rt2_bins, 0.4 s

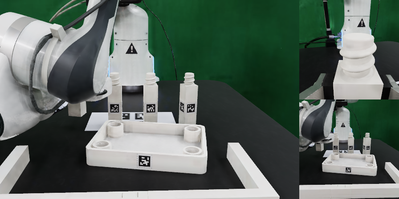R 336 -145 113, -94 34 -3, 34 94 0, 30. Camera 1014 -67 261, -95 12 -28, 12 99 1

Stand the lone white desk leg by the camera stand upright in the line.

0 128 127 120 128 128 128 255
